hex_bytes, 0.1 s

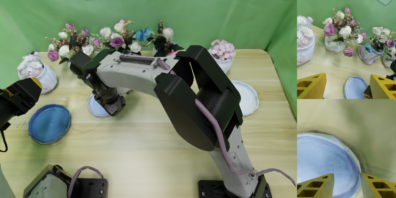R -134 556 274, -11 99 10, 71 14 -69, 30. L -316 386 250, 19 34 92, 87 -49 0, 51. Camera 584, -1 88 48, 100 1 0

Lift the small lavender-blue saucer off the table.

800800800800800800FFF800800800800800800743
